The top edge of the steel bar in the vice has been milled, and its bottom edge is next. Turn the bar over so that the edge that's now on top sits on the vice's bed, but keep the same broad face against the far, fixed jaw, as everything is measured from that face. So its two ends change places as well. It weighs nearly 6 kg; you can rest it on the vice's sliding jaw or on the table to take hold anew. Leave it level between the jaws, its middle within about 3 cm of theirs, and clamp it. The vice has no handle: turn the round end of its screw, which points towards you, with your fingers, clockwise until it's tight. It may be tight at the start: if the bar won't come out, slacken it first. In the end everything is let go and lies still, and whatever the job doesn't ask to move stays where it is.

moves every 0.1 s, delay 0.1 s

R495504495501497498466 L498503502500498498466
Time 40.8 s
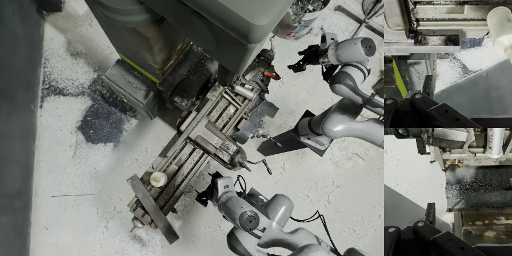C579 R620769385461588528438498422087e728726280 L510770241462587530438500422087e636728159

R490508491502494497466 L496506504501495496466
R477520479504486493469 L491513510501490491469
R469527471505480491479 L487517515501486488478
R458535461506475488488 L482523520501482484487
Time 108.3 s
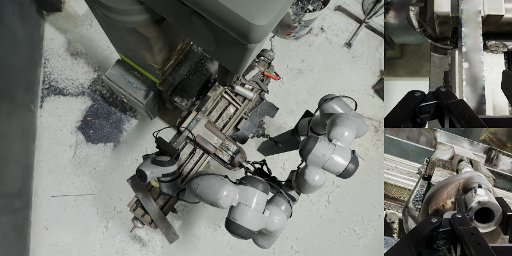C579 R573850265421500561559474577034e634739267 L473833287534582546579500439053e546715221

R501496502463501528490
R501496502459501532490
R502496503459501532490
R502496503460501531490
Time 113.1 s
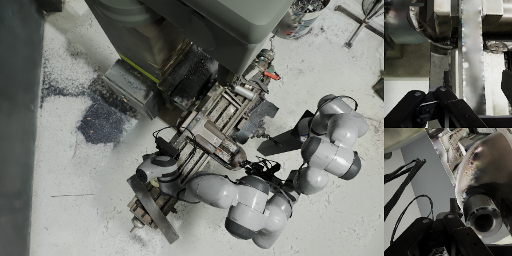C579 R573850266421501561479593471046e636738266 L473833287534582546579500439053e546715221

R500498499525500482500
R500498499525500481500
R501499500537500472500
R500498499542500469500
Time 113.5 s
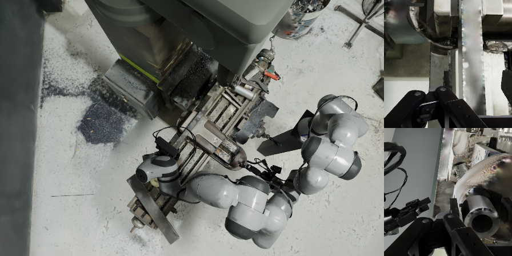C579 R573850266421500561515597519046e636738266 L473833287534582546579500439053e546715221

R500498499542500469500
R500498499540500470500
R499498499524500482500
R499498499525500481500
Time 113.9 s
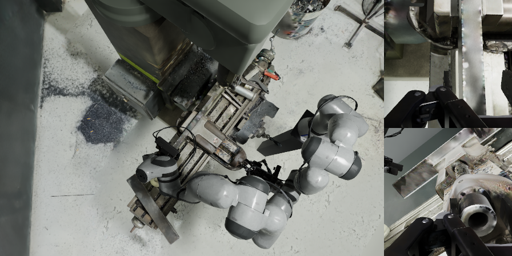C579 R573850266421500561550557565046e636738266 L473833287534582546579500439053e546715221

R500499500537500472500
R500499499542500468500
R499499499542500468500
R499499499540500469500
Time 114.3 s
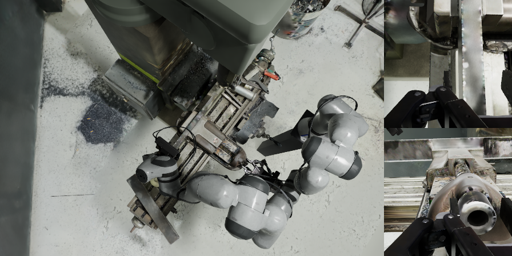C579 R574850266421500561561494579046e636738266 L473833287534582546579500439053e546715221

R499499499525500481500
R499499499525500481500
R500499500537500472500
R499499499541500469500
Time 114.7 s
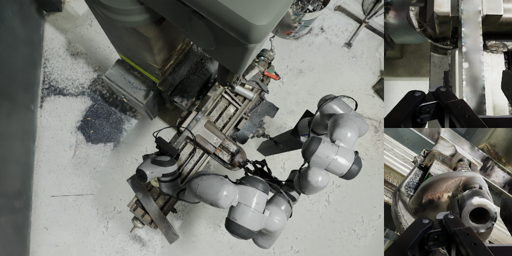C579 R574850266421500561547437562046e636738266 L473833287534582546579500439053e546715221

R499499499542500468500
R499499499540500470500
R499500499524500482500
R499500499507500495500
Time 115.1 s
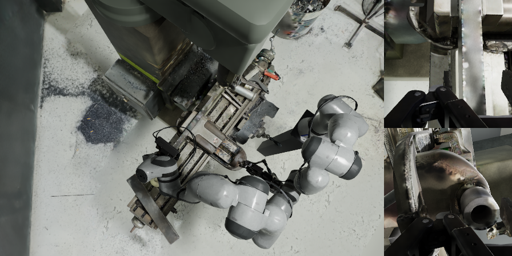C579 R574849266421500561511402514046e636738266 L473833287534582546579500439053e546715221

hold
hold
hold
hold
R500500500499500501460
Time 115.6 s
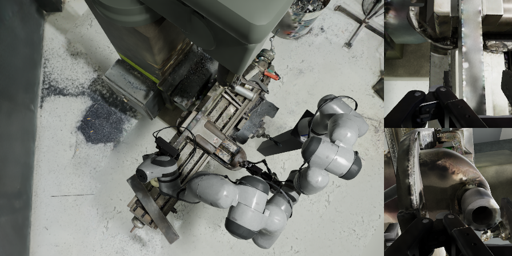C579 R573849266421500561508401511046e636738266 L473833287534582546579500439053e546715221

R500500500498500501460
R500500500481500515460
R500498500463500528466
R500498500458500533466
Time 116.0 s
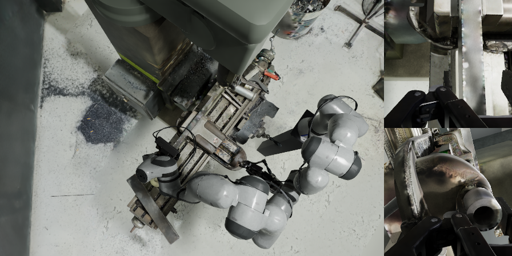C579 R573850265421500561523408530034e636738266 L473833287534582546579500439053e546715221

R500497501458500533466
R500497501458500533490
R501496501459501532490
R501496502475501520490
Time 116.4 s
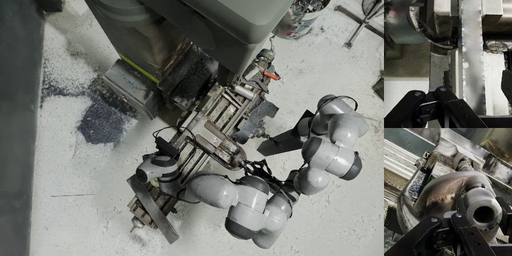C579 R573850265421500561556461573034e637738265 L473833287534582546579500439053e546715221

R501496502475501520490
R501496502463501529490
R502496503459501532490
R502496503459501532490
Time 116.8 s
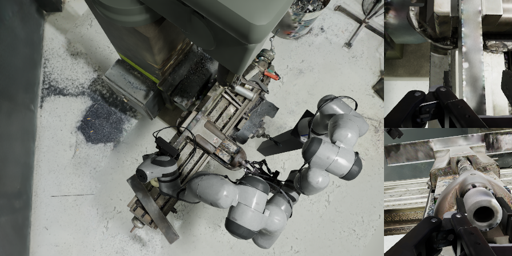C579 R573850265420501561559521578034e637738265 L473833287534582546579500439053e546715221

R502496503460501531490
R503496504476501519490
R503497504475501520490
R503497504463501529490
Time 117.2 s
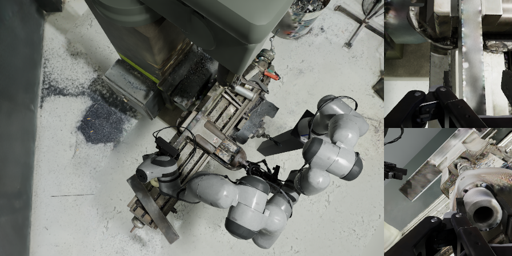C579 R573850264420501560541574553034e637738265 L473833287534582546579500439053e546715221

R503497505458501532490
R503498505458502532490
R504498505457502532490
R504499505459502531490
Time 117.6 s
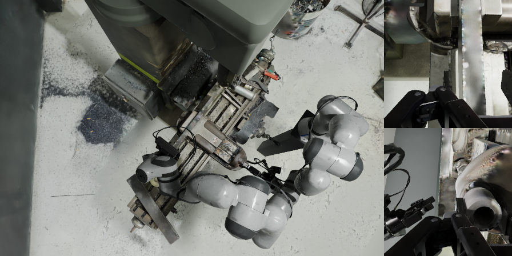C579 R572850264420500560498600497034e638738264 L473833287534582546579500439053e546715221

R503499505475501519490
R503500505475501519490
R503500504463501528490
R503500504458501531490
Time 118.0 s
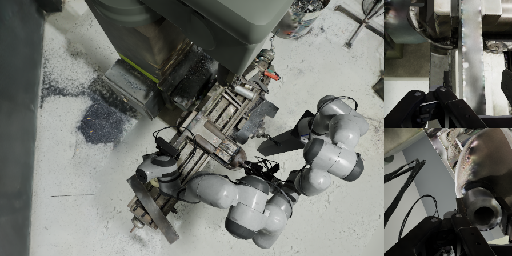C579 R573849264420500560464580452034e638738264 L473833287534582546579500439053e546715221

R503501504458501531490
R503501504458501531490
R502501503476500518490
R502502503494500504490
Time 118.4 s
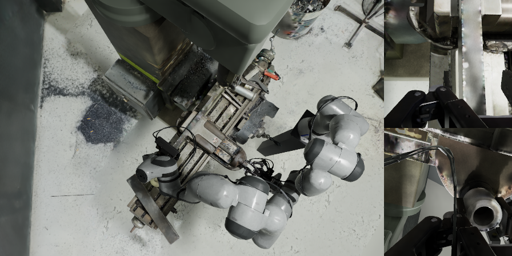C579 R573849265421500561441521422034e639738264 L473833287534582546579500439053e546715221

R502502503
R502502503
R502502503
R502502503
R502502503
R502502503
R502502503
R502502503
R502502503
R502502503
R502502503
R502502503499500500514
R502502503499500500512
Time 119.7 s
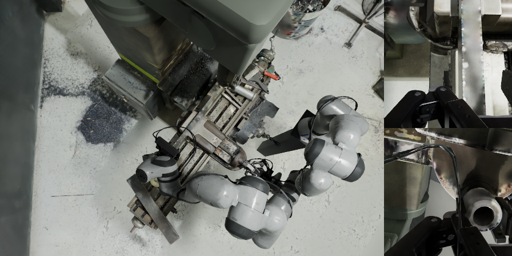C579 R573849265420500561440518422034e639738264 L473833287534582546579500439053e546715221

R502502503500500500512
R501500501500501500507
R499498497
R500499498
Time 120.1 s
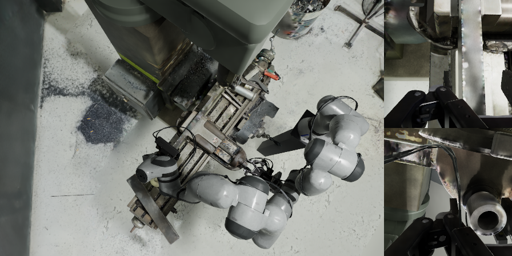C579 R573850266421500561440517422046e639738264 L473833287534582546579500439053e546715221

hold
hold
hold
hold
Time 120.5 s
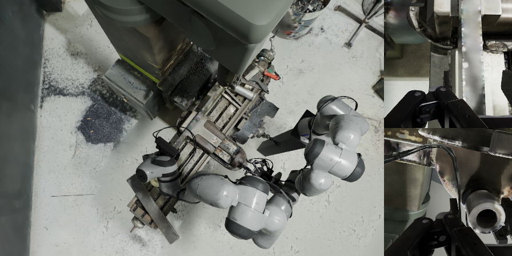C579 R573849265421500561440517422046e639738263 L473833287534582546579500439053e546715221

hold
R500500500517500487500
R500500500535500473500
R499499500540500470500
R499499500539500470500
R499499500539500470500
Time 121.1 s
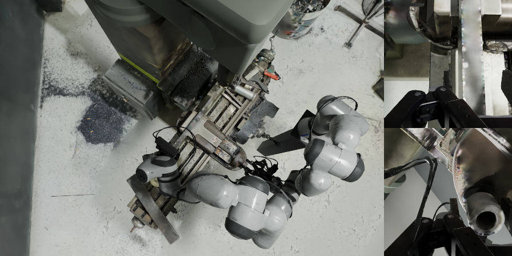C579 R573850266421500561457571445046e639738263 L473833287534582546579500439053e546715221

R499499499539500470500
R499499499539500470500
R499499499538500470500
R499499500538500470500
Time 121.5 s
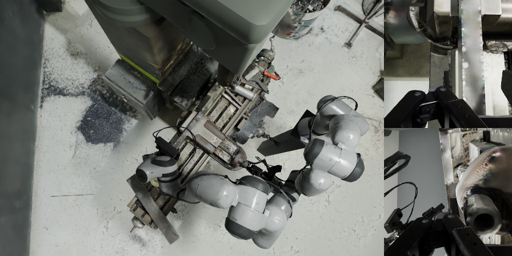C579 R574850266421500561499600499046e639738264 L473833287534582546579500439053e546715221

R499498500539500470500
R499498499539499470500
R498499499539499470500
R498499499539500470500
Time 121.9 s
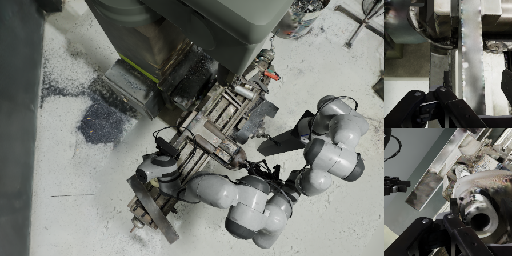C579 R574850266421500561541574554046e639738264 L473833287534582546579500439053e546715221

R498499500539500470500
R499499498539500470500
R499499499539500470500
R498499499521500483500
